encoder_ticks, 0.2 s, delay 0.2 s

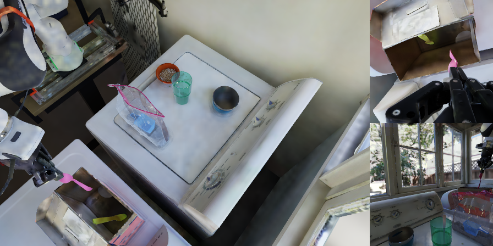R joints -20 27 -13 -68 15 105 -108, 663 -336 349, 24 2 -97, -92 31 -22, 0. Camera 1019 -249 984, -30 33 -89, 74 67 0
1818,2350,1897,1280,2221,3245,817,0

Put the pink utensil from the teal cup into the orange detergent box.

1828,2398,1904,1252,2217,3306,808,0
